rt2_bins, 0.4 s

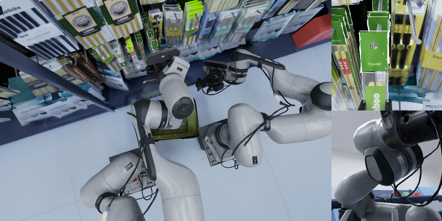R 240 -205 719, -36 68 64, 58 70 -42, 43. L 421 -46 784, 77 -1 -64, 0 -100 0, 21. Camera 98 29 1514, 13 -5 -99, -31 -95 1

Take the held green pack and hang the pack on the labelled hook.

0 128 128 128 128 128 128 134 135 127 123 128 128 128 255
